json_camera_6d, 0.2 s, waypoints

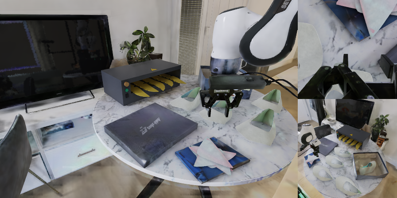R 258 57 602, 8 89 45, -98 0 17, 57. Camera 445, -2 -89 -45
{"arm": {"position": [0.258, 0.057, 0.602], "rotation": [-0.155, 0.458, -0.875, -0.985, 0.001, 0.175], "gripper": 0.057}}

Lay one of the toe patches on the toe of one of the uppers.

{"arm": {"position": [0.237, 0.079, 0.594], "rotation": [-0.199, 0.449, -0.871, -0.979, -0.043, 0.202], "gripper": 0.062}}
